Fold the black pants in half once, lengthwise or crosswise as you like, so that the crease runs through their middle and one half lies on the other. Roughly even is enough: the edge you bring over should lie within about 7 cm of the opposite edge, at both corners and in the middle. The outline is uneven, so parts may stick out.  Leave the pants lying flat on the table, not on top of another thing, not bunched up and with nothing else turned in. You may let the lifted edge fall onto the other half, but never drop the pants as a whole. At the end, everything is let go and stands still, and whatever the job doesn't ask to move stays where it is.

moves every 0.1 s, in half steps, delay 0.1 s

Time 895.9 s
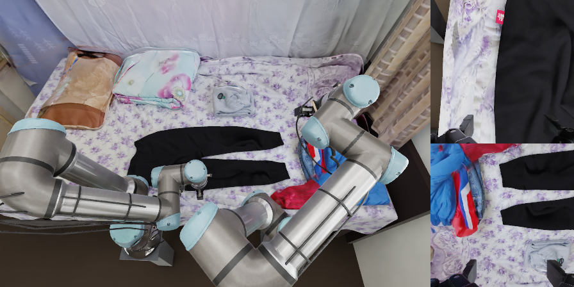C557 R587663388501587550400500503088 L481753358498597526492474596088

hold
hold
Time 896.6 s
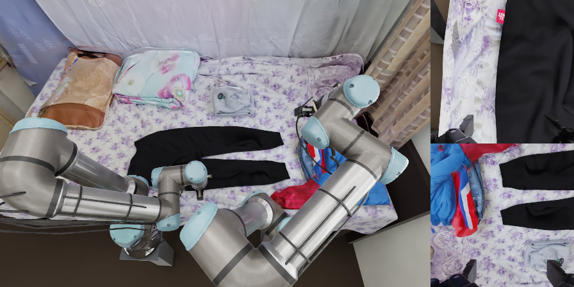C557 R587663388501587550400500503088 L481754358498597526492474596083

L500542500500500500469
L500540500500500500476
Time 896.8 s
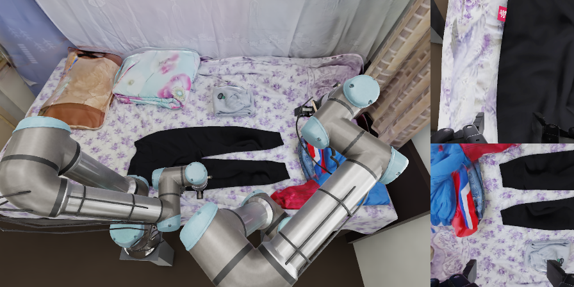C557 R587663388501587550400500503088 L481757358498597526492474596057

L500538500500500500491
L500530500500500500493
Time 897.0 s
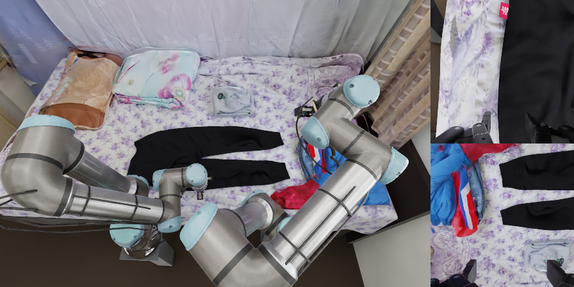C557 R587663388501587550400500503088 L481759358498597526493474596048

L500524500500500500493
L500516500
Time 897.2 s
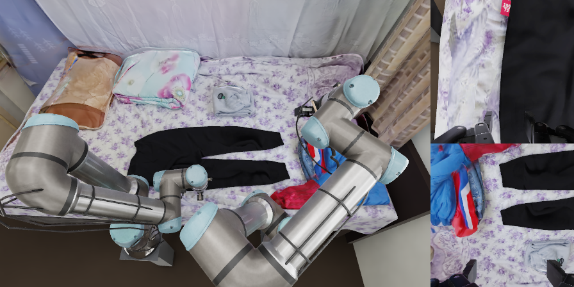C557 R587663388501587550400500503088 L481761358498597526493474596042

L500512500
L500506500500500500460
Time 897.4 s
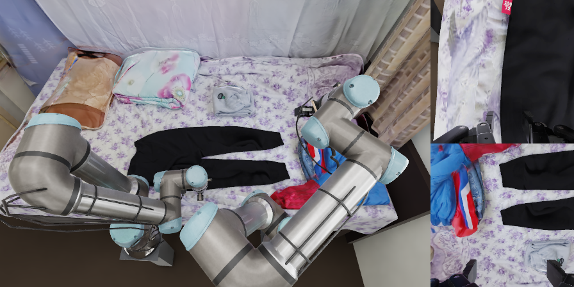C557 R587663388501587550400500503088 L481762358498597526493474596040

L500504500500500500460
L500502500500500500460
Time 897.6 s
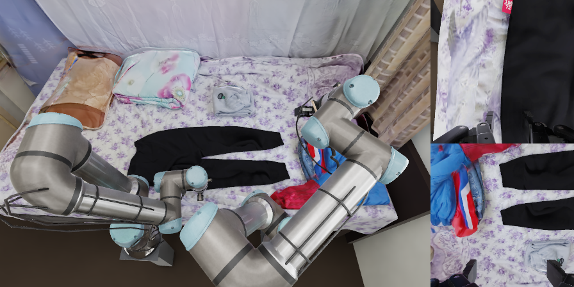C557 R587663388501587550400500503088 L481763358498597526493474596040

hold
L500500500500500500469
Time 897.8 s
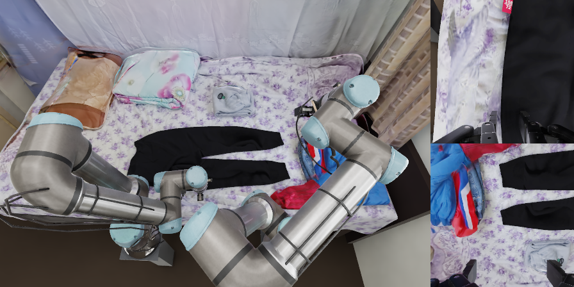C557 R587663388501587550400500503088 L481763358498597526493474596024

L500500500500500500484
L500500498500500500491
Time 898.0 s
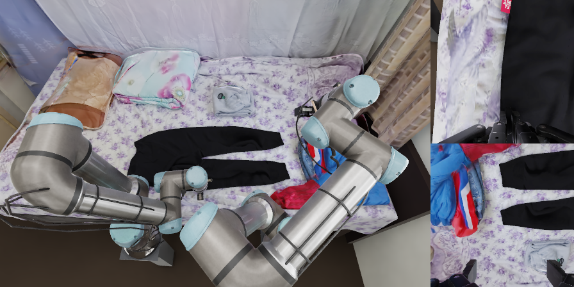C557 R587663388501587550400500503088 L481763358498597526493474596009

L500500498500500500491
L500500498500500500491
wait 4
L500488502
L500476506
L501466508
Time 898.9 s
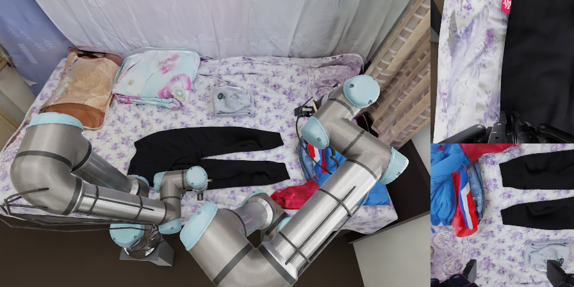C557 R587663388501587550400500503088 L481763358498597526493474596009

L503460510
L501456512
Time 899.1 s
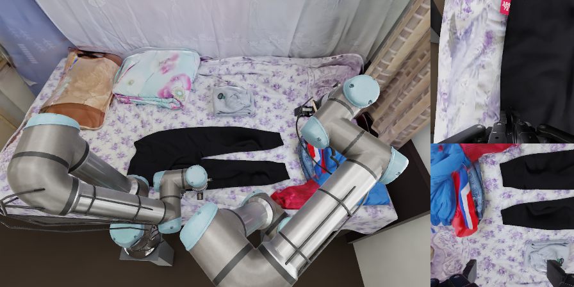C557 R587663388501587550400500503088 L481761358498597526493474596009

L501454514
L501452516
